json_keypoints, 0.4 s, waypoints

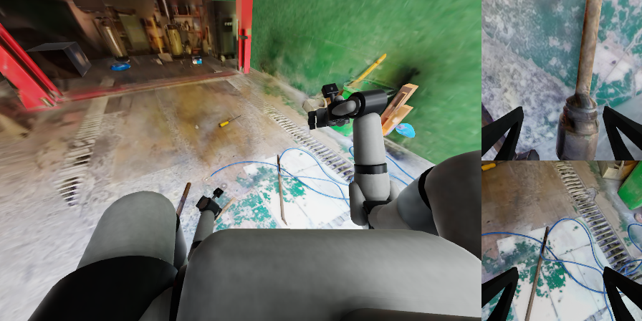R 596 -269 586, 76 -10 -64, 3 -98 18, 89. L 421 227 125, 29 0 -96, -54 -83 -16, 84. Base. Camera 64 62 903, 69 0 -73, 0 -100 0
{"right": {"points": [505.0, -256.8, 662.8, 594.7, -214.9, 575.7, 597.8, -322.3, 595.9]}, "left": {"points": [386.7, 227.9, 240.3, 393.1, 184.4, 117.1, 449.2, 270.5, 133.6]}, "base": [0.0, 0.0, 0.000]}

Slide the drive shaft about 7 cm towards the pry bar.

{"right": {"points": [504.9, -257.7, 663.1, 594.6, -215.9, 575.9, 597.6, -323.3, 596.1]}, "left": {"points": [361.5, 224.8, 239.3, 365.3, 182.1, 115.7, 425.2, 265.5, 132.6]}, "base": [-0.2, -0.1, 0.001]}
